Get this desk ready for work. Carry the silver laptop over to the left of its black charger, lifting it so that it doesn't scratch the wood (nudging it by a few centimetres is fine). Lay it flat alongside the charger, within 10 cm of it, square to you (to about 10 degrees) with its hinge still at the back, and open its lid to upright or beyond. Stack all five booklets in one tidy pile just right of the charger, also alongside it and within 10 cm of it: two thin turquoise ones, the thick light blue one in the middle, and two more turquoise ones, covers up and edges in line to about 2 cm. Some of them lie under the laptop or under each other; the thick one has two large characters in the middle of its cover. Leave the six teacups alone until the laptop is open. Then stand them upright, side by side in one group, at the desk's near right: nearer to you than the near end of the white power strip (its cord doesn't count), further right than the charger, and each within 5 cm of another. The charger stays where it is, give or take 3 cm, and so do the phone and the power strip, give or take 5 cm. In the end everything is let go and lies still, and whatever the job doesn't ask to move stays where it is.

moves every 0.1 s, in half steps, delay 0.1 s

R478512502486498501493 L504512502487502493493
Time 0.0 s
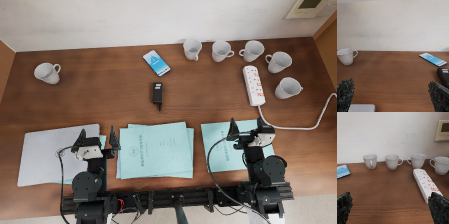C569 R568657301498507600600505502091 L442654295484506599599505515091

R456522504470496504493 L508522503475504488493
R446524504460498505500 L514522503468506482500
R456500506466506507500 L518500503472506478500
R461492509468512507500 L520494504474508478500
R461496511467512509500 L523498506472508476500
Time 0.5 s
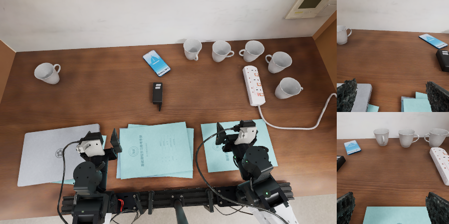C569 R554667300488537592599506510084 L444663295487533594599500514084

R457496514467512511500 L523502506472508476500
R451494514469510513500 L523500508472508476500
R443494515469508513500 L523500508472508476500
R439496515467506515500 L521500510472506474500
R435498515467506515500 L521500510472506474500
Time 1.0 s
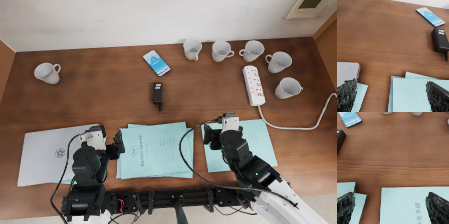C569 R544673300490565576599508507084 L448670294497559581599489511084

R429500516465502517500 L519500513472506474500
R423502514463500517500 L519500515472506476500
R419502513463498519500 L521500514472506476500
R415504511461498519500 L521500514474506476500
R415506511461496517500 L519500516474506476500
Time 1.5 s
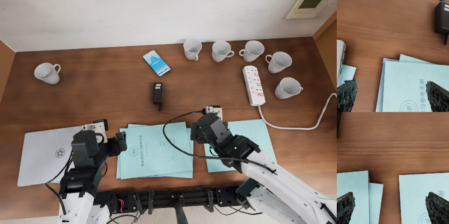C569 R532678301488584552599513502084 L451676294509579561597478513084

R433498511475498516500 L513492517486504481500
R439498509479496516500 L513488517489504483500
R444496506479496512500 L511488515489504485500
R445498508479496512500 L511488517489504485500
R452496508485498511500 L507488517493502489500
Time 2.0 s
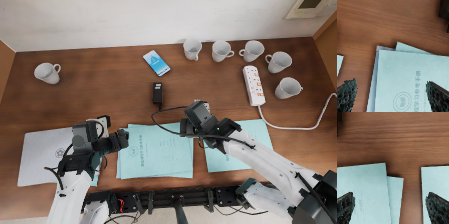C569 R523681301483593534598517501084 L453680294519587546594471516084

R456494508487498509500 L507486517495502490500
R461492509489498509500 L505486518497502490500
R461492511491498509500 L503486518497502490500
R465494509491496507500 L503486516497502492500
R467494509491496507500 L503486516497502492500
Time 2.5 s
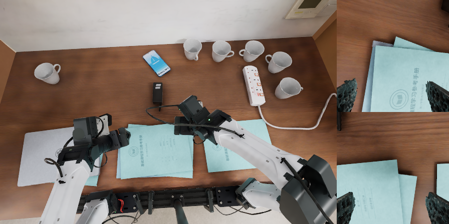C569 R518682301481595525598520499084 L454681294523589538593468518084

R467494509491498507500 L503486518497502492500
R471492510495498506500 L503484518500502494500
R475490510498498506500 L501482518
R481488510 L499480516506500498500
R483488509 L499480516506500498500
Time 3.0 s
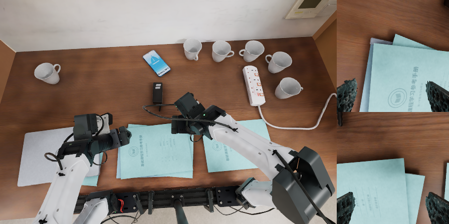C569 R516683301480596520598521499084 L454682295525590535592467519084

R483488511 L499482516506500498500
R485488511 L499482516506500498500
R489490507 L499486512
R492494503 L501492508
R496498500 L500496504
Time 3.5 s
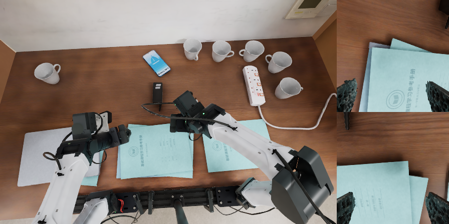C569 R514681302478595521597522500084 L454680296526589537592466518084

hold
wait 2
R494518502 L500520502
R488532503 L500538504
R488534501 L502546498
R496536494 L505556482492500499500
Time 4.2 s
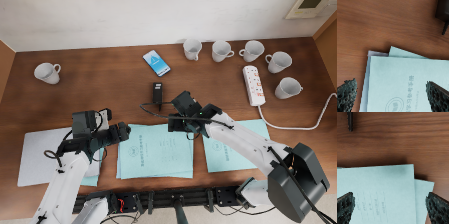C569 R512684304477595521597523500084 L454682299526588540592465517084

R501536492 L507552481492500499500
R505540490 L507548481492502499500
R509540485496502496500 L507546481492502499500
R509536487496500496500 L507540481494502500500
R509534487496500496500 L506538479
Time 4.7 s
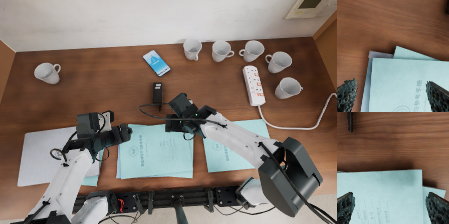C569 R510688304476595522597524500084 L454688300526588539592465517084

R511534487 L506536479
R513536485 L506538479494500500500
R513534485 L506536479494502500500
R513528485 L506530477494500500500
R511522487 L504524480494502500500
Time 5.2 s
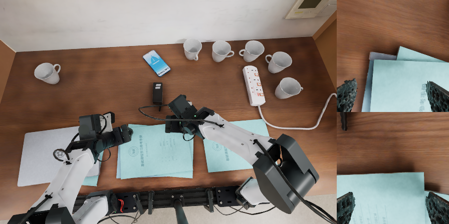C569 R510691304476595521597524500084 L454691300526588539592465517084

R511518487 L504522480494502500500
R511518487 L505520482
R511516487 L505518482
R511516487 L505516486
R509512489 L503510492
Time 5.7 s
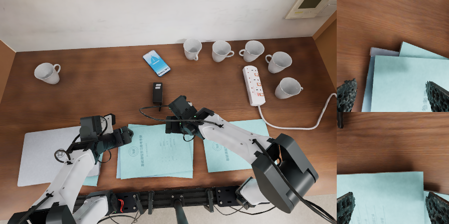C569 R511692303477595521597523500084 L455693298527589537592465518084

R506508496 L502506496
R502504498
hold
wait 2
R500502500
R500504500
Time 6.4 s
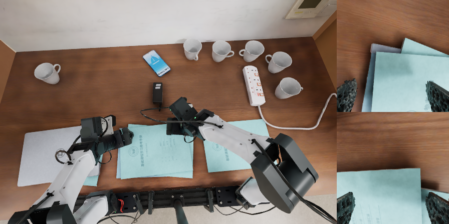C569 R511693303478595520597523499084 L455693297527589537592465518084

R500504500
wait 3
R500504500
R500506500
R500506500
hold
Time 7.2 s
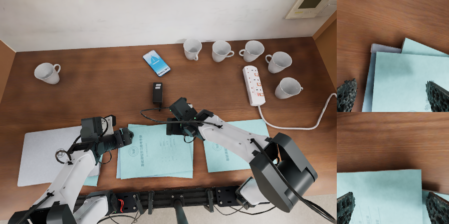C569 R511694303477595520597523500084 L455693297526589537592465518084

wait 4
R502504500
hold
R494502498 L502500500
R486502497 L506498502
R478500496 L508498501
R470498498 L510498501
R457494495496500506500 L516496501500498494500
R445488490493498515500 L524494500499500490500
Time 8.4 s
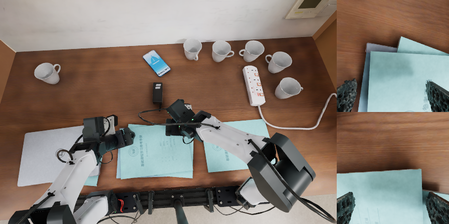C569 R511694303482596523598518500084 L457693297527589536593466516084

R435482487492494521500 L530490500501502486500
R431480486490492525500 L534488499501502484500
R430478484488490527500 L540488499500506480500
R436478483490492525500 L542486499500506478500
R438478483490492525500 L546484498502508476500
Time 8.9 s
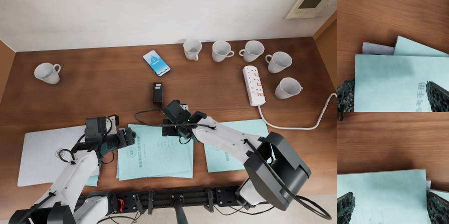C569 R507694302480595523598521500084 L457693297526590536593466517084

R432476481488490527500 L552484498502510474500
R428474480488490527500 L556482497502510472500
R422472478488488529500 L560480497502512470500
R418470477486488531500 L566478497501514466500
R416468477487488533500 L568478495501514466500
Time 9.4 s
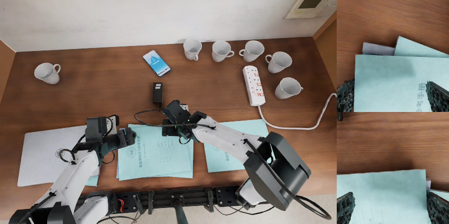C569 R507694302480595523598520500084 L457694297525590536593467517084

R416468477487488533500 L566478495501514466500
R416468477487488533500 L566478495501514466500
R416468477487488533500 L566476495501514464500
R416468477487488533500 L566476495501514464500
R416468477487488533500 L566476495501514464500
R416468477487488533500 L566476495501514464500
R416470477487486533500 L566476495501514464500
R416470477487486533500 L566476495501514464500
R416456477487486533500 L566456497503514464500
R416444479487486533500 L566436501503514464500
R416430481489486533500 L566416503503514464500
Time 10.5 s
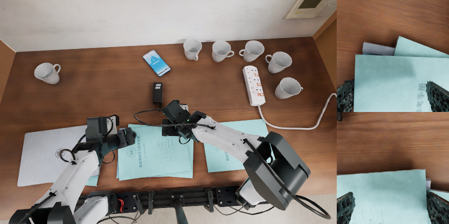C569 R507694302480596521598520500084 L457694295525591534593468518084

R417418487491488535500 L566394519509514465500
R437416509495488537500 L588390547515514465500
R456416528497490538500 L607396564517514465500
R450418524499488540500 L602418550513514465500
R455418534501484540500 L610440543507512463500
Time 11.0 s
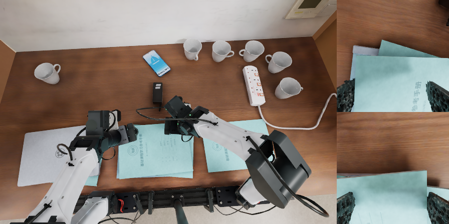C569 R511692304482597517598519497085 L462684300525590535594468516085

R467422541503484538500 L622446550505512463500
R472422546505484540500 L629444554505512461500
R472424550507484540500 L631444556503512462500
R476428550505482540500 L635444555503512462500
R472428548505482540500 L633444552503512464500
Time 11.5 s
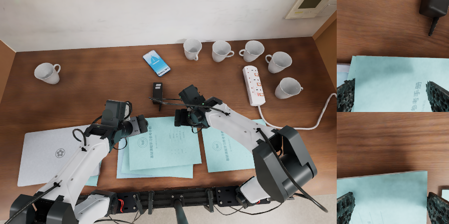C569 R523692312482597516598519495085 L473684309525590535594469515085

R470432553505480540500 L635444551503512464500
R468440553505478540500 L635448553501512466500
R462446547503478540500 L631448552503512466500
R462448547503478540500 L633448552503512466500
R464450553503478540500 L637446555503514466500
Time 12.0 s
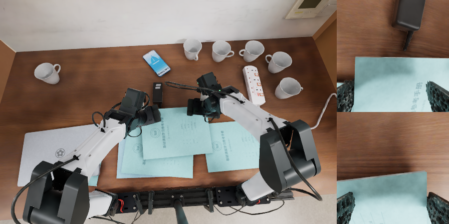C569 R535690322483597518598519494085 L485684318525591534594469515085

R458450548503478542500 L630446550503514466500
R456452550503478542500 L634446549503514466500
R458454554503478540500 L639448551503514466500
R450454548505478540500 L630448544501516466500
R450456550505478542500 L634450541501516466500
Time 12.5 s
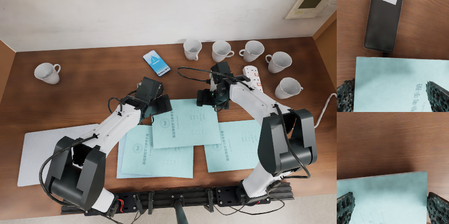C569 R546691333483597518598519494085 L496685330525590536594468515085

R452456556505478542500 L640452545499516466500
R444456549505478542500 L633452535499518466500
R444456553505478542500 L637454533499518466500
R444458557505478542500 L639454537499518466500
R438456551507480542500 L635454529501518466500
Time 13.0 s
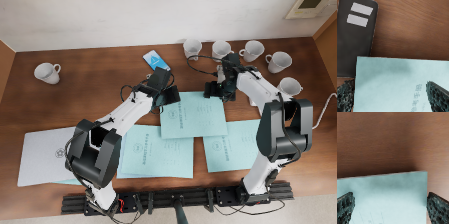C569 R554692343482597517598519494085 L504686341525590536594468516085

R440458551507480542500 L639456527499520466500
R442458557507480540500 L645456530497520468500
R433458545507480542500 L634452521499518468500
R422458528507480542500 L623452502501518466500
R418458529505480542500 L625450502499518468500
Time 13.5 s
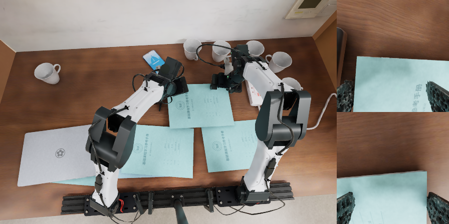C569 R562694351482597518598520494085 L512687349525590536594468515085

R425458540505480540500 L632452513499520468500
R429462544507480540500 L638454515499520466500
R425462538507480542500 L635456503499520466500
R418460531507480542500 L628454498497520466500
R414458527507482542500 L626454492497520468500
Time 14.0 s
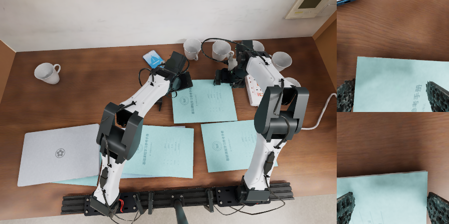C569 R567694358481597517598520495085 L517688357525590536594468515085

R410458523507482540500 L621454488499520468500
R407458522505482540500 L621454484499520468500
R407458520505480540500 L621454482497520468500
R407460520505480540500 L621454482497522468500
R407460520507482540500 L621456480497522466500
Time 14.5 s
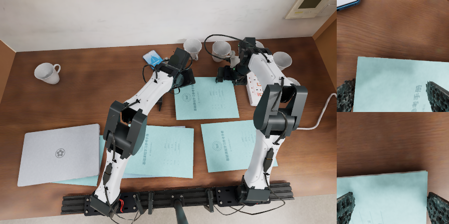C569 R570695361482597517598520495085 L520688360524590536594468515085

R403458516507482542500 L616456475497522466500
R400458510507482542500 L614456469497522468500
R398456508507482542500 L612454467497522468500
R398458508507482540500 L612454467497522468500
R398458508507482540500 L612456467497522468500
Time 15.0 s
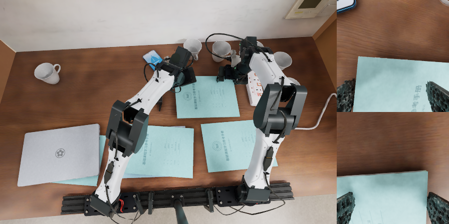C569 R570695362481597517598520495085 L520688361525590537594468515085

R396458508507482540500 L612456465497522468500
R396458508507482540500 L612456465497520468500
R396458508505482540500 L612456465497520468500
R398464508505482540500 L614468465497522468500
R400470508505482540500 L614480467495522468500
R402476508505482540500 L616490465495522468500
R402478508505482540500 L616496465495522468500
R400478508505482540500 L615492463495522468500
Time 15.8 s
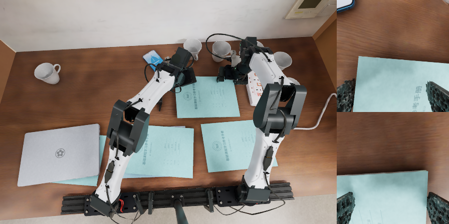C569 R571696362481597517598520494085 L521690363525589538593468515085

R398478506505482540500 L613492457493522468500
R396480506505482540500 L613496453491522469500
R396482504505480540500 L610496449490522471500
R394484501503480540500 L610500447490522471500
R394490499503482540500 L610500449490522471500
